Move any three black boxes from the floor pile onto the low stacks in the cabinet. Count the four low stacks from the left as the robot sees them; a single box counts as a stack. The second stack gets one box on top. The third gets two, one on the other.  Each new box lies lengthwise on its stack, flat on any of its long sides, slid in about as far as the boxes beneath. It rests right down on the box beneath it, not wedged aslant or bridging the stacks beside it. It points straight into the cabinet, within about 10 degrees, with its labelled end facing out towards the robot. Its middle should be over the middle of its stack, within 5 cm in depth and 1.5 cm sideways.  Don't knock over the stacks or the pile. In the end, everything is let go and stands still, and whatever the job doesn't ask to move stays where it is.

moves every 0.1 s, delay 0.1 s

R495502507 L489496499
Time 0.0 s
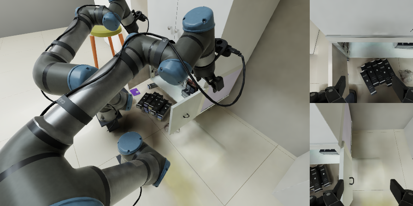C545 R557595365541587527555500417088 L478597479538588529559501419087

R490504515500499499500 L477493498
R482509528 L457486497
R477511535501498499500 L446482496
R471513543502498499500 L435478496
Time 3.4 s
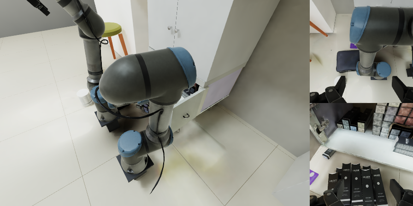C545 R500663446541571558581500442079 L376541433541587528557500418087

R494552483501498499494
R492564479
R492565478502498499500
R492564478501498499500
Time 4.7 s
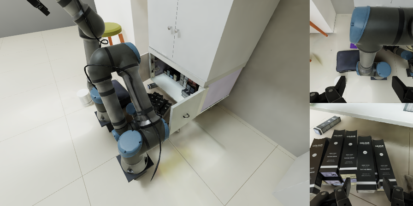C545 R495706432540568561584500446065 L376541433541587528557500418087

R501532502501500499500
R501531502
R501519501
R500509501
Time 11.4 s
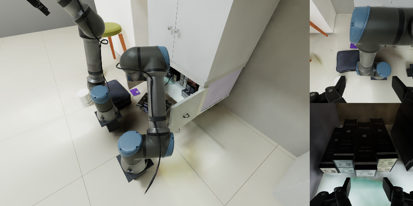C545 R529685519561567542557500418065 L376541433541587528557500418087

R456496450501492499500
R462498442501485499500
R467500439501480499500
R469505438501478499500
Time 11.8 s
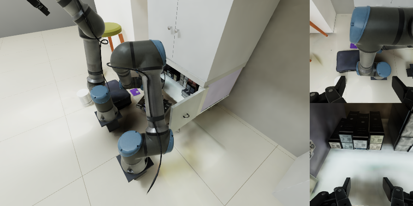C545 R514685500556566550567500426065 L376541433541587528557500418087

R465508441502479498500
R459514446502484498500
R455518450502487498500
R451522455502491499500
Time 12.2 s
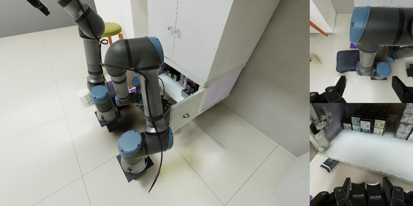C545 R501688479543563564583500444065 L376541433541587528557500418087

R450525457503493499500
R448526459503495499500
R448527459503495498500
R451525462502495498500
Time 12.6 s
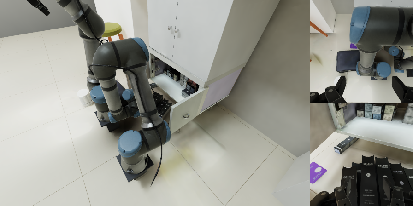C545 R482697463538560570588501452065 L376541433541587528557500418087

R454524463502495498500
R464518472502496499500
R473514478501497499500
R487507490
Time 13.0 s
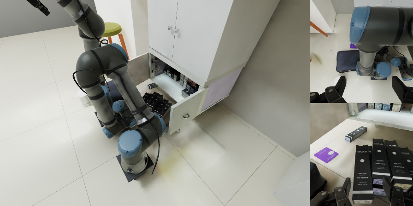C545 R466705451535557574590500457065 L376541433541587528557500418087

R495503495
hold
hold
R501513501
R501525502
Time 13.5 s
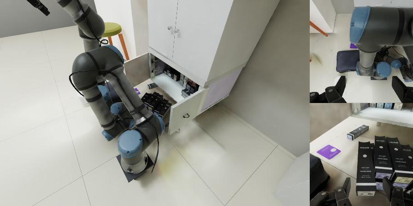C545 R464706449535557574591500458065 L376541433541587528557500418087

R501533503
R501532503
R501520502
R500509501
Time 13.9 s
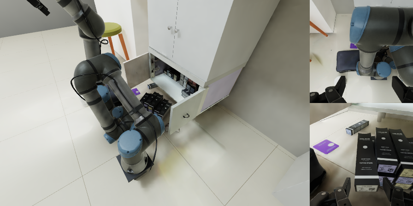C545 R464716450535557574591500457065 L376541433541587528557500418087

hold
hold
R500500500500500500460
R500500500501500500460
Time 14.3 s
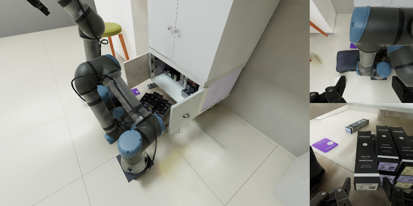C545 R465718450535557574590499457064 L376541433541587528557500418087

R500499500501500500460
R500500500500500500460
R500488500500500500460
R500477500500500500460
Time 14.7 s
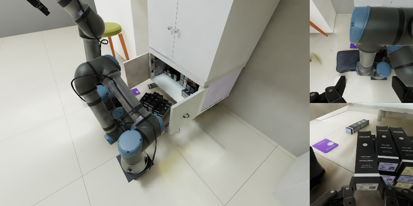C545 R464717450535557574591500457046 L376541433541587528557500418087

R503461502500501500460
R506454504
R518450513500503501490
R527452519501504500490
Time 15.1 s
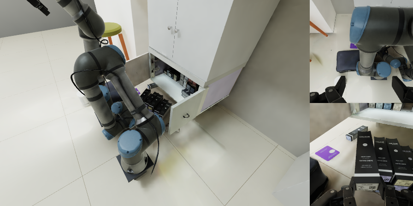C545 R466703451536557574590500457046 L376541433541587528557500418087

R536455526501506500490
R537458527501506500490
R542467531500506500490
R545475533500506500490
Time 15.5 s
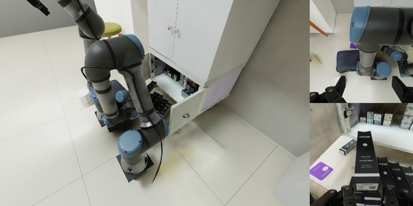C545 R479687460541557572587500450046 L376541433541587528557500418087

R549481535500506500490
R549481535500506501490
R548484534500506500490
R547487534500506500490
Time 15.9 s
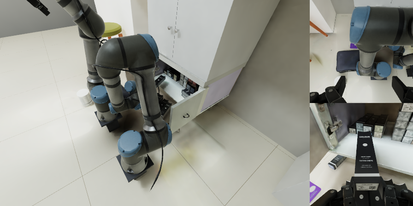C545 R496680472546557568583500444046 L376541433541587528557500418087

R538493528501505499490
R529496521501504499490
R514499510
R506499505
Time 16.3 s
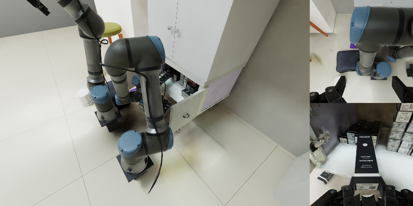C545 R509677482551556566579500439046 L376541433541587528557500418087

hold
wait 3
R504500513500501500490
R509500525501503500490
R515500543501506499490
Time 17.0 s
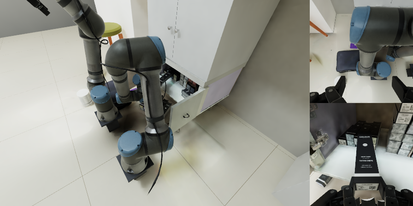C545 R510677485552556565578500438046 L376541433541587528557500418087

R518501551501508499490
R520500559501509499490
R521501558501509499490
R521500557501508499490
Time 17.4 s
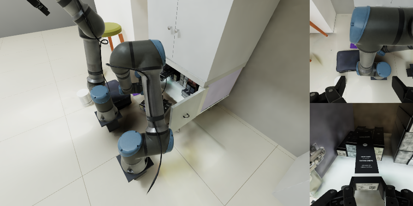C545 R517677504558554561572500431046 L376541433541587528557500418087

R521501555501508499490
R523501550501507500490
R525501547500506500490
R527501540499505501490
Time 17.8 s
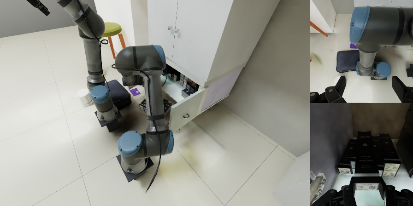C545 R524677524564553555565500424046 L376541433541587528557500418087

R527501538499504501490
R523502527498503502490
R518504520498501503490
R509503508
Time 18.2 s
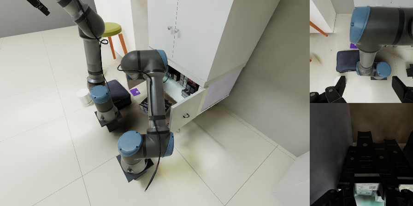C545 R533677536566555551561500421046 L376541433541587528557500418087

R504502504
hold
hold
R501500500500500500514
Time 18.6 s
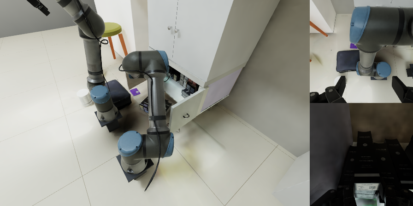C545 R535678538565556551562501421046 L376541433541587528557500418087

R501500500500500500512
R501500500500500500512
R500500500500500500506
R491499492
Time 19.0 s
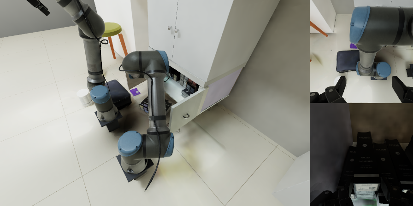C545 R535678538565556551562500421058 L376541433541587528557500418087

R483499485
R475498468501498498500
R474498456502495497500
R472501443501493498500
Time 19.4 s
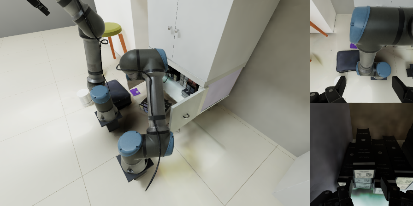C545 R529678531565555552563500422057 L376541433541587528557500418087

R472505440499492501500
R472508437497492503500
R472509436496491504500
R471510435496491504500
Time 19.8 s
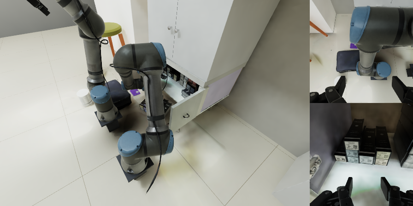C545 R519681508559557557570500429057 L376541433541587528557500418087

R471511436496491504500
R471514436497492503500
R472517436498493502500
R471522438500494501500
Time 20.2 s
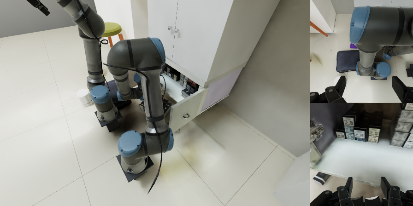C545 R509685485550562560577500437057 L376541433541587528557500418087

R471526439501494500500
R472529442502494499500
R472530442503494498500
R473530445503495498500
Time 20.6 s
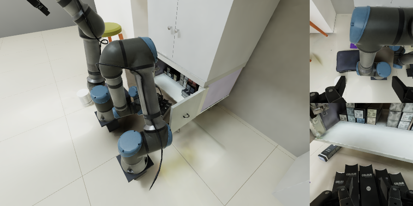C545 R498695463545561565582501443057 L376541433541587528557500418087

R474528447503496498500
R481522458502497498500
R486516468501497498500
R493508485
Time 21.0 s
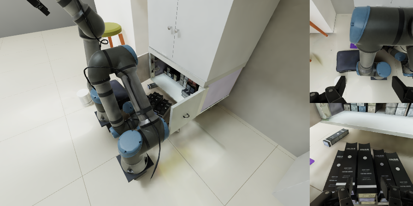C545 R489704445543558570585500447057 L376541433541587528557500418087

R497503493
hold
hold
R500509500
R500519500
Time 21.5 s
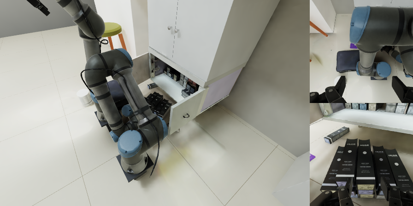C545 R488706442543557570586500448057 L376541433541587528557500418087

R500528501
R501529501
R503521505
R505513508
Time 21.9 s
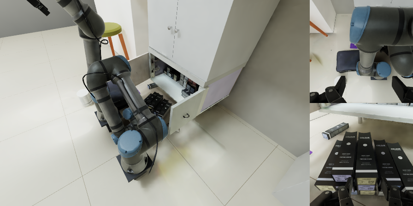C545 R488715443543557570586500448057 L376541433541587528557500418087

R504504507
R502502503
hold
hold
